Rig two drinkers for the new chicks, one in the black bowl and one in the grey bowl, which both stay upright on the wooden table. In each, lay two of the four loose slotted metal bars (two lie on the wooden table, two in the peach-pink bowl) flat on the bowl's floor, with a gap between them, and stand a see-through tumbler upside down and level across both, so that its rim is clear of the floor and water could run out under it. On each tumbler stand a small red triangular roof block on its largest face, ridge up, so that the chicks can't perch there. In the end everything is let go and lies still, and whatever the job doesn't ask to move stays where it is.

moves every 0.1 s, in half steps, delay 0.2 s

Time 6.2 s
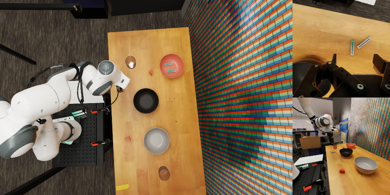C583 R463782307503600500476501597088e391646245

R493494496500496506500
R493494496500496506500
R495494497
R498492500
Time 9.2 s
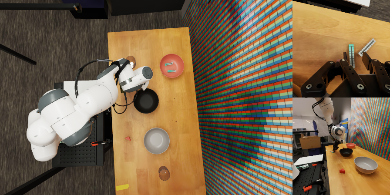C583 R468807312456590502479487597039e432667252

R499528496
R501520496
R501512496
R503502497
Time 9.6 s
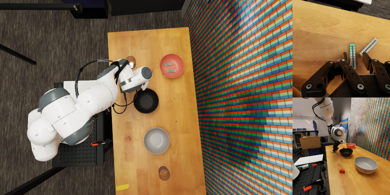C583 R468810312457590502479488597039e432667253

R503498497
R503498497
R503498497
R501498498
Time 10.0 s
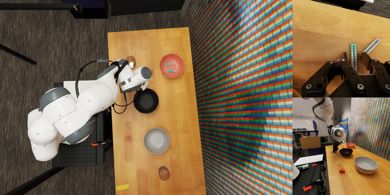C583 R468811312458591501478489597039e432668254

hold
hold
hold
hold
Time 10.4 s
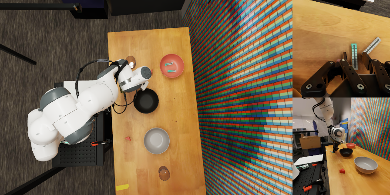C583 R468811312458591501479489597039e432668254

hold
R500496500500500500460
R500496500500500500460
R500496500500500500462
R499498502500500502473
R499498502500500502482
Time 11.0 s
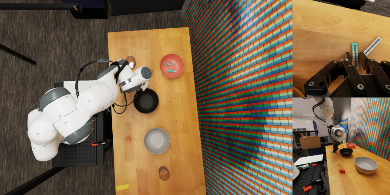C583 R469811311458591501479490597018e432668254

R499498502500500502488
R503480503500500502488
R507462502500500502488
R522426488498506500490
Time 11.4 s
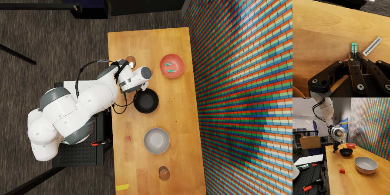C583 R469811311458591501479490597012e432667254

R533392475498512500490
R554376445496528501490
R566374419496540501490
R577394396495550503490
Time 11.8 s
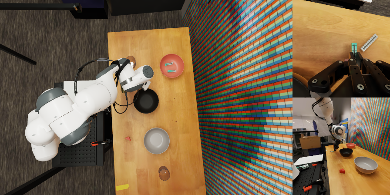C583 R474801309459591500483492598012e429664251

R580416385495556503490
R580444383493560506490
R580464385493562506490
R572490399496556507490
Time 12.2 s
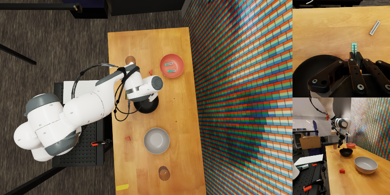C583 R488787292462592506508496600012e424658245

R565506414498550507490
R548522445500538506490
R533532469502528508490
R519530495504516507490
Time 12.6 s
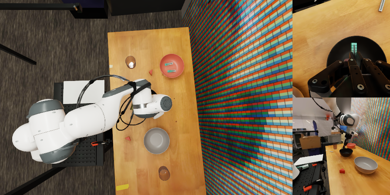C583 R498785275464593512533501594012e425658240

R513524509503510505490
R510514514505506503490
R510508514505506503490
R509506512505504503490
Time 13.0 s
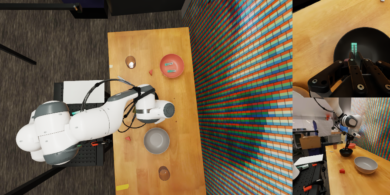C583 R500789273463592513538502592012e427660239

R507506513505504503490
R505506511
R502506508
R501502504
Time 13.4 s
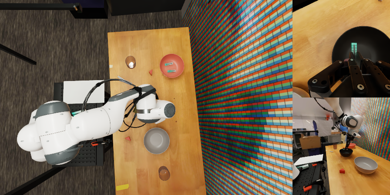C583 R501789274463592515540501592012e428661239

hold
hold
R498496499
R498496499
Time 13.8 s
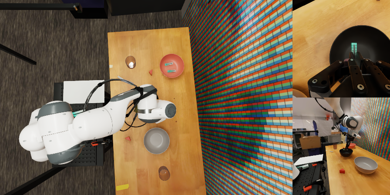C583 R501790274462591516540501592012e429662239

R498498499
hold
hold
R505516503
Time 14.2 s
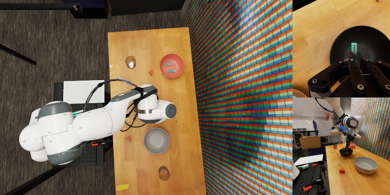C583 R501789274462591516540501592012e430662239

R514534507
R518558514
R523578517
R522588515
R519588512
R514576507
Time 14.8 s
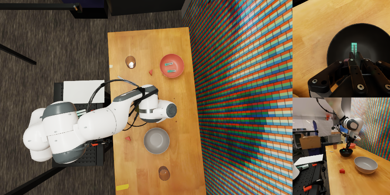C583 R502797276461590517540501591012e434665240

R509564502
R504548493499498494490
R500536485499496494490
R501524487499496494490
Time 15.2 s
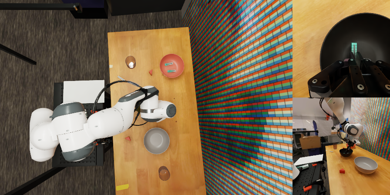C583 R502806276460590517542501591012e438670240

R503516487499496494490
R503512487499496494490
R503510487499496494490
R503510487499496494490
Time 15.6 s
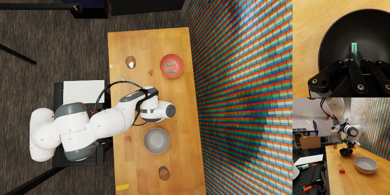C583 R502808276460590517542501591012e439671240

R503510487499496494490
R501508489499496494490
R498506492
R498502499
hold
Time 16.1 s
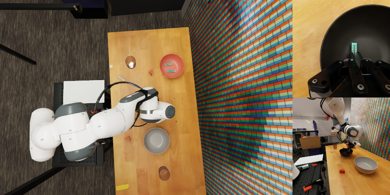C583 R503809274462591517541500591012e439671240

R496496501
R498496499
R497496497
R497496497
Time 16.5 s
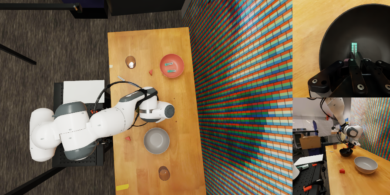C583 R502810275463591516540500592012e439671241

R497496497
R500496498
hold
hold
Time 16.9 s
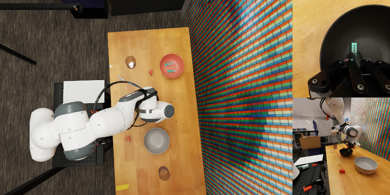C583 R502810275463591516540500592012e439671241

hold
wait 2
R500500500500500500514
R500500500500500500511
R500500500500500500511
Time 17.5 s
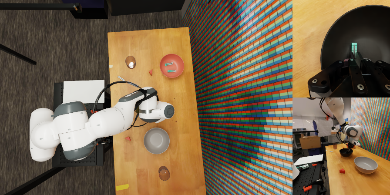C583 R502809274463591516540500592012e439671241

hold
R498476500
R498452500
R495400505
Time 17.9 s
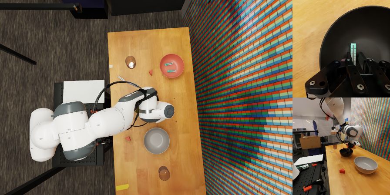C583 R502809274463591516540500592023e438670241

R488358509498500500500
R451370550493506489517
R411398590489512480517
R373450627483518473516
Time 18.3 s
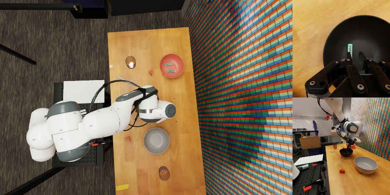C583 R503795276465592516539499592024e431664241

R353488646482520468506
R348514643481520466500
R356526633481520464500
R374530614482520468500
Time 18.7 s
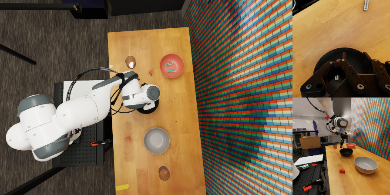C583 R486789297480597510545501589040e416654246

R390532604484520471500
R421530578488516478500
R447526559492514484500
R477516533496512491500
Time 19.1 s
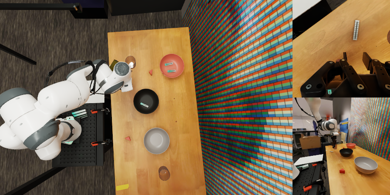C583 R467794315496600501551501586040e407651252

R498510515499510496500
R508508506500508498500
R512508505
R510508506
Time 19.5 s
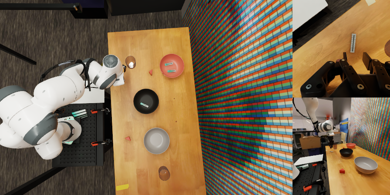C583 R463795318499600499554501584040e405651254

R508508508
R506508507
R506508507
R506506507
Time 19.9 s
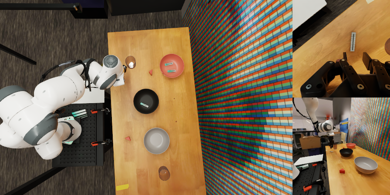C583 R463796318500600499555501583040e405651254

R504504507
R503500505
hold
hold
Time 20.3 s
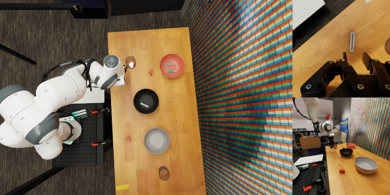C583 R464797318500600499556501583040e406652255

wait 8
R497518503
R496536507
R492558510
R489574515502498500500
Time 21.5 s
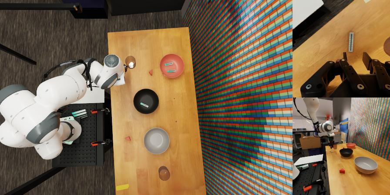C583 R464797319500600499555501583040e408653256

R492576517
R491570515
R495556512
R497542511
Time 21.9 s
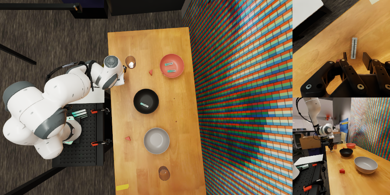C583 R461807319500600498555502584040e411656259

R501526512
R505514511
R507506511
R506504509
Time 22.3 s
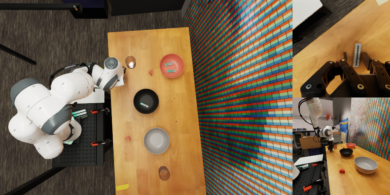C583 R460811319499600498554502584040e414658262

R504504509
R504504507
R502506508
R501506504
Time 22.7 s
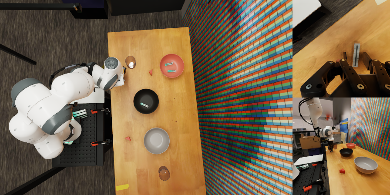C583 R461811320500600499555501584040e415658262

R500504502
hold
hold
hold
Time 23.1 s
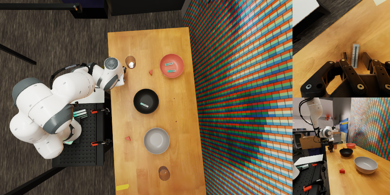C583 R461812321500600500555500584040e415659262

hold
R500498500500500500460
R500498500500500500460
R500498500500500500462
R500498500500500502473
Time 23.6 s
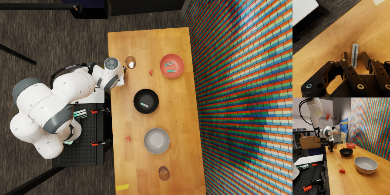C583 R461812321500600500555500584028e415659262

R500500498500500502482
R500500498500500502488
R500476498500500502488
R500454498500500502488
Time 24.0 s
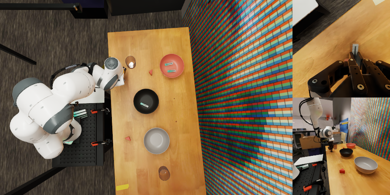C583 R461812321500600500555500584012e414658262

R520412483500498502490
R538374464499496502490
R575362430499490502490
R600366405499486502490
R618394388500484502490
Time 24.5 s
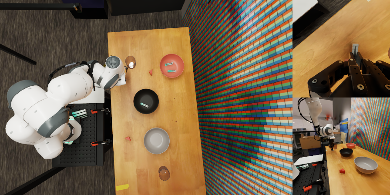C583 R467801319501600500555500584012e411655257

R626422379500482502490
R629454383501482504490
R627476392500482506490
R619504406501482506490
